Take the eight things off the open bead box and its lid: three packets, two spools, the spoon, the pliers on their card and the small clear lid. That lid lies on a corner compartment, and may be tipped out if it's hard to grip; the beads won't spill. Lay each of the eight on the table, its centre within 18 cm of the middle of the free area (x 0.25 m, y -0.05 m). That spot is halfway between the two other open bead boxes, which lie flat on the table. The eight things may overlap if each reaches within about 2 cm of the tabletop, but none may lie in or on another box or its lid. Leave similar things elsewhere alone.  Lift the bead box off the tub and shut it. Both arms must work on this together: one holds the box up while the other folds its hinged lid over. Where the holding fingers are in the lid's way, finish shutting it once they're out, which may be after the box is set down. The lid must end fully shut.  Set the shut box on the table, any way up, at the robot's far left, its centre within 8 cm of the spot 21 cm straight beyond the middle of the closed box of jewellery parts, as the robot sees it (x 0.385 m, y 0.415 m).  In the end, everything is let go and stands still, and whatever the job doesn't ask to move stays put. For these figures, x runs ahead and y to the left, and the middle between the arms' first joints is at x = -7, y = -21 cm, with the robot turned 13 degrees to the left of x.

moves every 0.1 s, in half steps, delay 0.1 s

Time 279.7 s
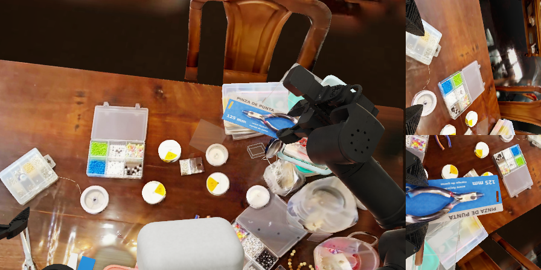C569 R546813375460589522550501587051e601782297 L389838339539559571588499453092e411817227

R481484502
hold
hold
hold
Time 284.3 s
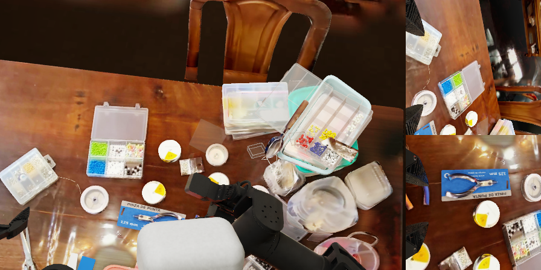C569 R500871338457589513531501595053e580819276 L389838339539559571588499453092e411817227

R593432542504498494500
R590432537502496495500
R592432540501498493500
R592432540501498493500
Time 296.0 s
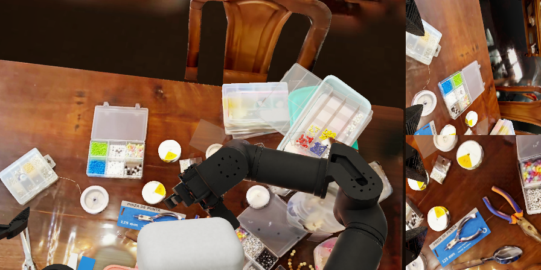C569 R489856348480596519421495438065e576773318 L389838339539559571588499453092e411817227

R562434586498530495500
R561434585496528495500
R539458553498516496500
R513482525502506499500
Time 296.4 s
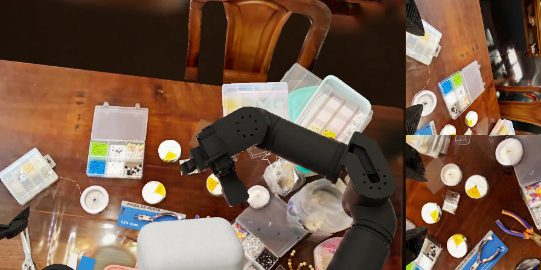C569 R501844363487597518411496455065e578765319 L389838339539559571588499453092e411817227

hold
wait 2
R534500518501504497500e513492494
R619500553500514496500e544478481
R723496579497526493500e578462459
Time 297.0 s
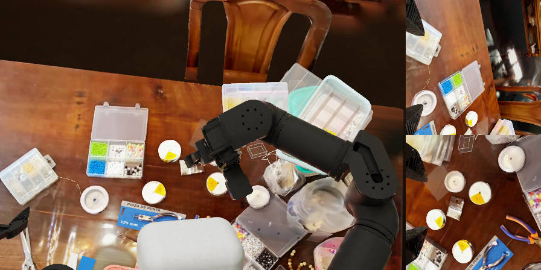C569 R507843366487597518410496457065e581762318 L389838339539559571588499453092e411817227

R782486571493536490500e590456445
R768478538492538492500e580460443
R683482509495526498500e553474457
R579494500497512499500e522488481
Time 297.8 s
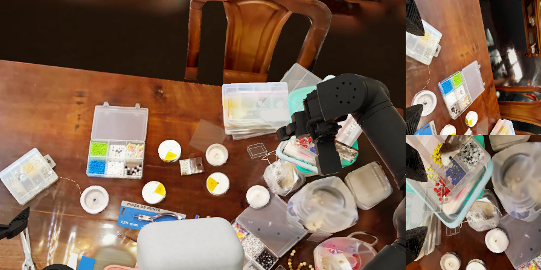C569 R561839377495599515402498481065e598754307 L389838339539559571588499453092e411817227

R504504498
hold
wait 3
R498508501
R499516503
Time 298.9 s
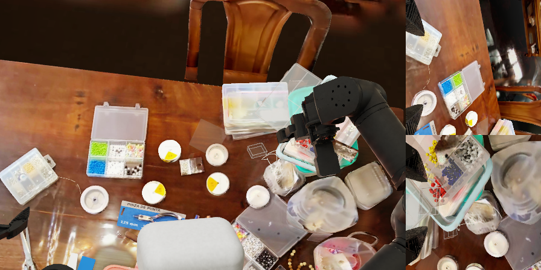C569 R561844377496599515402499480065e598756307 L389838339539559571588499453092e411817227

R498514501
R497504499
R496498502500502500494
R496498502498500501494
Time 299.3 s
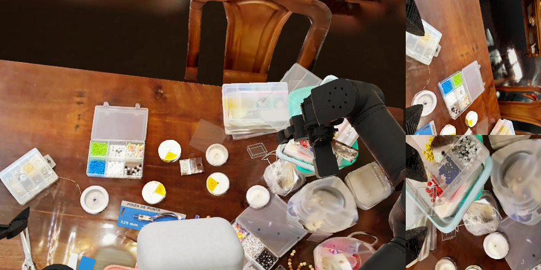C569 R561846377496599515402499481064e597757308 L389838339539559571588499453092e411817227

R498500501499500503488
R501500502501500502488
R500500500500500500488
R496498500500500500488
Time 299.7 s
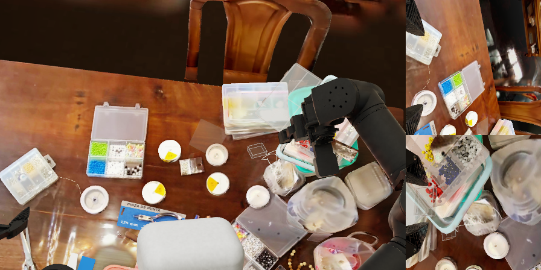C569 R562846377496599515402499481052e597757308 L389838339539559571588499453092e411817227

R496498500501500502488
R498500501500500500488
R500500500500500500488
R500500500500500500488
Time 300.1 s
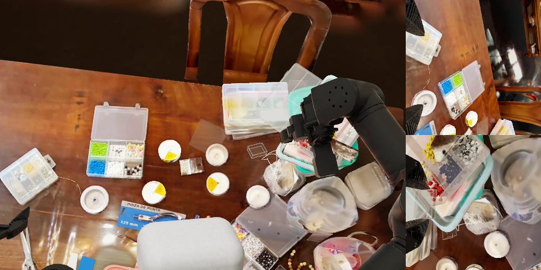C569 R561846378496599515402498481042e597757308 L389838339539559571588499453092e411817227

R501500497500500500494
R502500499500500500494
R495478498500500500494
R488454497500498500504
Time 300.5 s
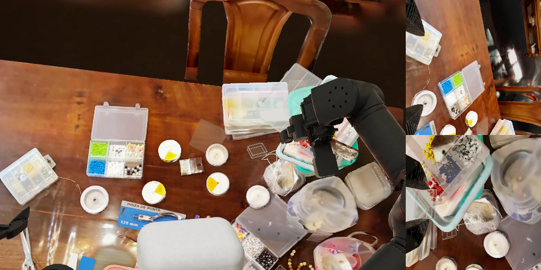C569 R561845377495599514402498481041e597756308 L389838339539559571588499453092e411817227

R459436485507490501500
R435436472512482501500
R421438460512478501500
R419436464514480503500
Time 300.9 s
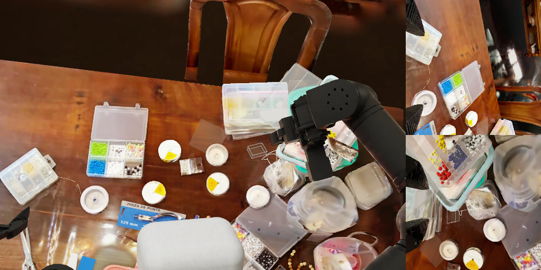C569 R551834373493598518404498473041e600753306 L389838339539559571588499453092e411817227

R451460478507488501500
R486484493
R503496503
hold
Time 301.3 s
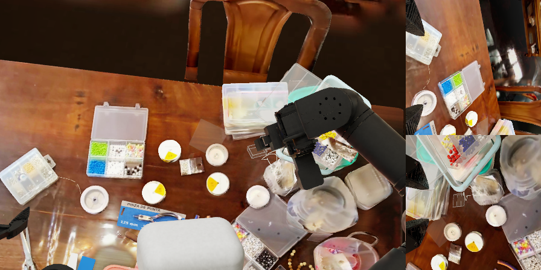C569 R543828369491597522406499466041e601750304 L389838339539559571588499453092e411817227

hold
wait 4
R493522499e497510503
R470574496499498494500e484536518
R437638482498496490500e464572533
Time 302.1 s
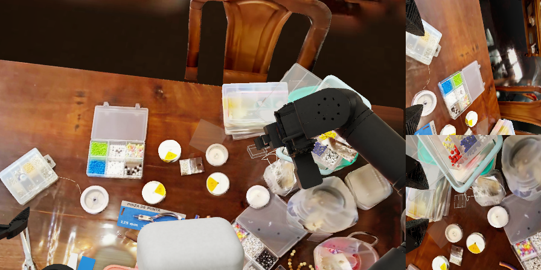C569 R542830370492597523406501467041e599752305 L389838339539559571588499453092e411817227

R402684456497494493500e449602538
R373700429498492496500e439622529
R349690400499490503500e431632517
R345656385500490509500e433624501
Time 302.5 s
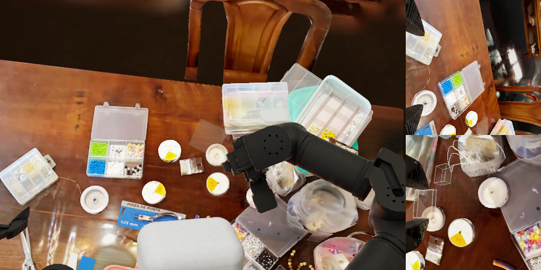C569 R521864364496597526407506464041e589771312 L389838339539559571588499453092e411817227

R365610391499492512500e444600492
R412562423498494510500e465564489
R462526464e486528493
R492508492
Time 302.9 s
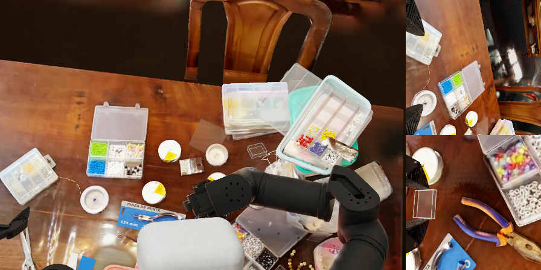C569 R499883347489596525409500460041e579788311 L389838339539559571588499453092e411817227

hold
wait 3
R499510498500500500490
R499518498
R501524497
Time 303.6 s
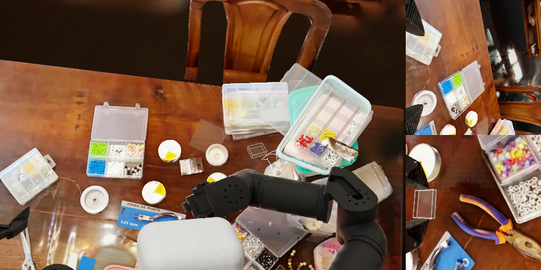C569 R498885347489596526409500460041e579789311 L389838339539559571588499453092e411817227

R501526497
R501526497
R501524497
R501514497498500501514
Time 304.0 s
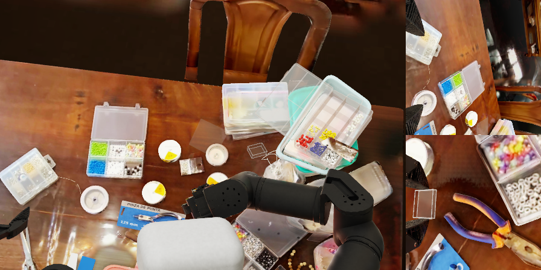C569 R498890347489596526409500460041e578791310 L389838339539559571588499453092e411817227

R501506497500500500513
R501502497500500500510
R501502497
hold
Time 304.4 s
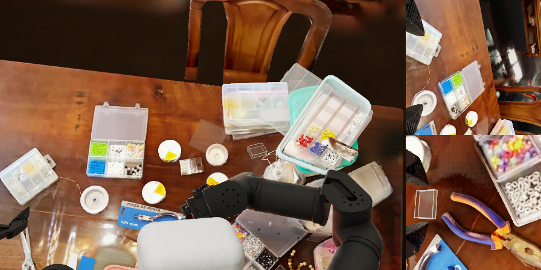C569 R498891347488596526408500460053e578791310 L389838339539559571588499453092e411817227

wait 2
R511466504497504499500
R517428510495510498500
R530400539496520500510
R542396551494528501510
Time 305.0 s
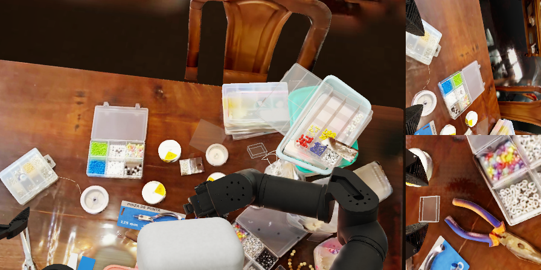C569 R502883346492597521406500465054e580788311 L389838339539559571588499453092e411817227

R551396556493530499508
R547396553493530499500
R549396557495530498500
R551396556493532499500
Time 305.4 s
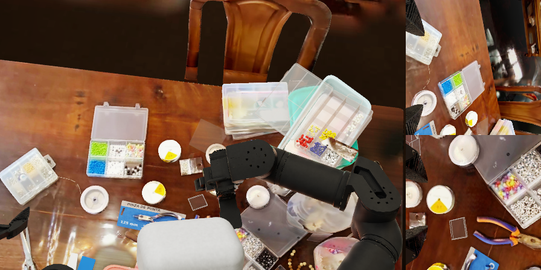C569 R512864354498599515401500485063e586778312 L389838339539559571588499453092e411817227

R550396554493532499500
R553396555493532499500
R529436535497518499500
R507474521503506501500
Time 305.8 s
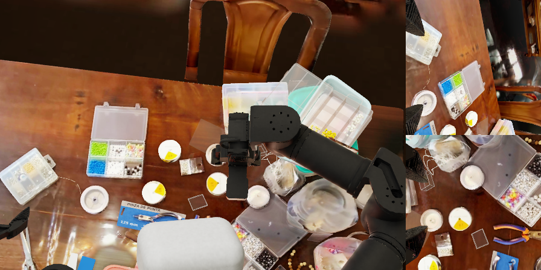C569 R522846362502600507400501506063e589770312 L389838339539559571588499453092e411817227

R495494504
R497494503
R497494503
R497494503
R497494503
R497496503
hold
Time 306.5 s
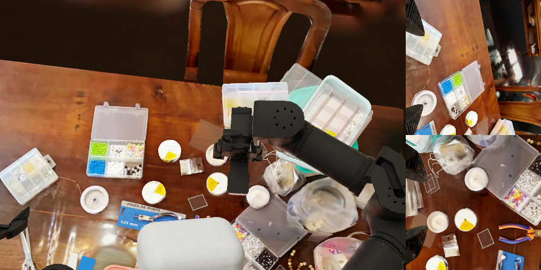C569 R523844364502600508400501507063e589769313 L389838339539559571588499453092e411817227

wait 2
R514500503497504497500e502494499
R553502505490518493500e510480498
R602502508482536488500e520464491
R644496509476552484500e529454485
R662482512475562487500e531446482
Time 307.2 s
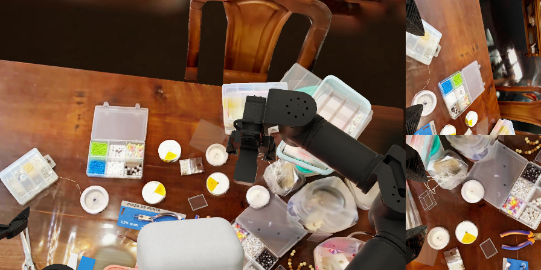C569 R535843364506600498403506524063e592764312 L389838339539559571588499453092e411817227

R662470510478566490500e532446477
R648464509483564492500e529452476
R617466503487550495500e522462480
R576478499492532497500e514476487
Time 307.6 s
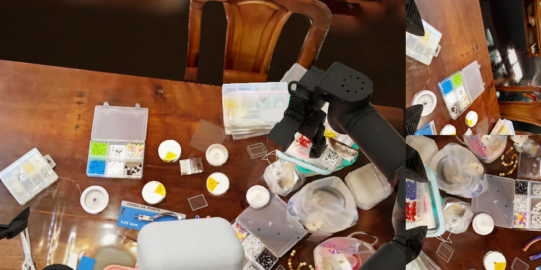C569 R563836366504598480423516562063e597754308 L389838339539559571588499453092e411817227

R534494498497514497500e507490495
R512502497
R507504495
R507504495
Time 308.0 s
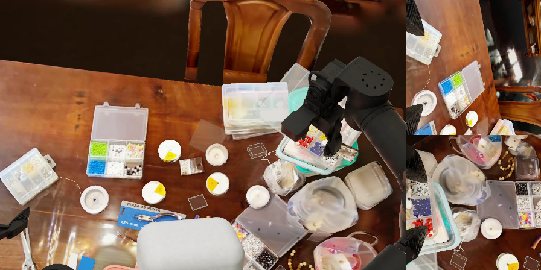C569 R570834367503598478430518569063e599752306 L389838339539559571588499453092e411817227

R507506495
R505506496
R503504497
R503502497
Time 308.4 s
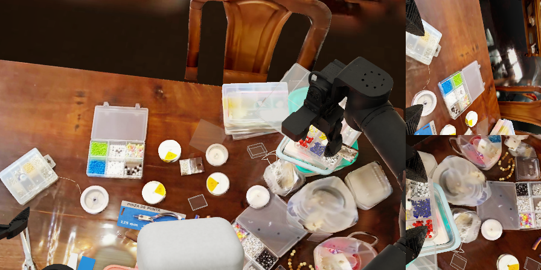C569 R570834367503597478430518569063e599752306 L389838339539559571588499453092e411817227

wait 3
R501508497509496492500
R503514497521490482500
R497514493523486479500
R497512493523488479500
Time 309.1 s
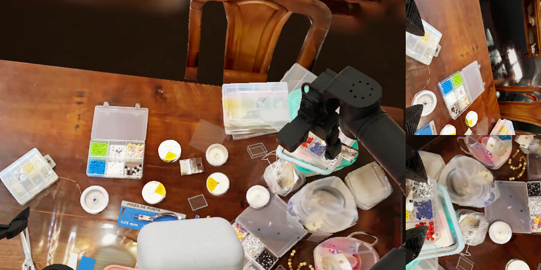C569 R571837366513598487429518568063e602750304 L389838339539559571588499453092e411817227

R499514492523488479500
R499516492523488479500
R499518492517490484500e506492493
R499520494510492489500e501494497
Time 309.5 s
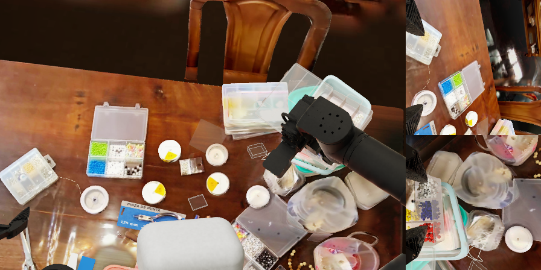C569 R572840365529596505427518566063e605749300 L389838339539559571588499453092e411817227

R504520500506496493500
R503522501
R503514501
R502506499
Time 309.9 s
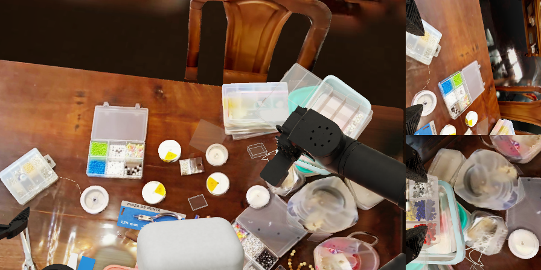C569 R572843365532594509426519565063e605749300 L389838339539559571588499453092e411817227

R500502500501498502494
R498502501501498502494
R500502500500500500488
R498500501500500500488
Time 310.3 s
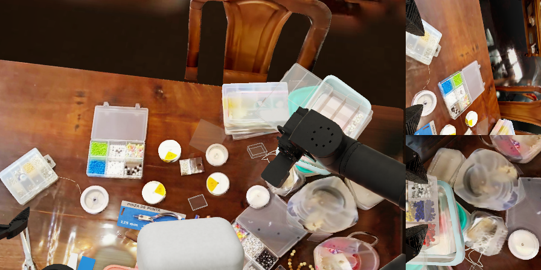C569 R573844365532594510426518565058e605749300 L389838339539559571588499453092e411817227

R500502500500500500488
R500502500500500500488
R500500500500500500488
R500500500500500500494
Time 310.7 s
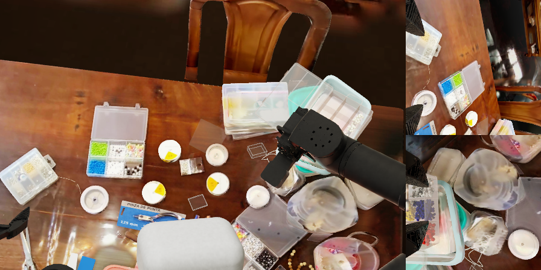C569 R573844365532594510426518565049e605749300 L389838339539559571588499453092e411817227

R500500500500500500494
R493478499500500500494
R487456495500498500504
R457436486503486503500
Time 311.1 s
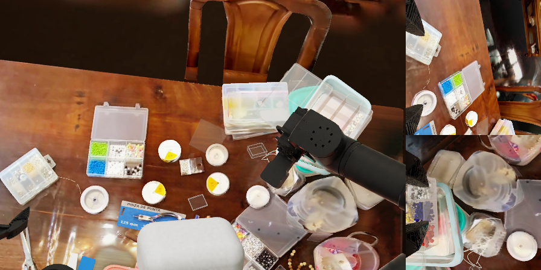C569 R572842364532594508426520564049e605748300 L389838339539559571588499453092e411817227

R432428475502474505500
R451454482502480504500
R483478501503494503500
R500492504
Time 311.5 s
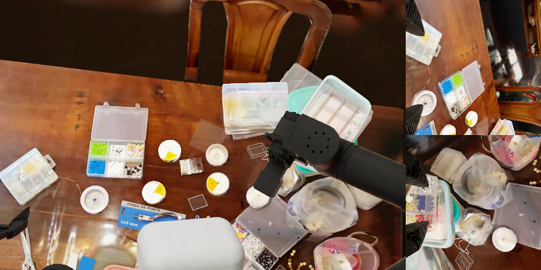C569 R564833360529595512419518555049e606744298 L389838339539559571588499453092e411817227

R498492505
R496492506
R496492506
R497496503
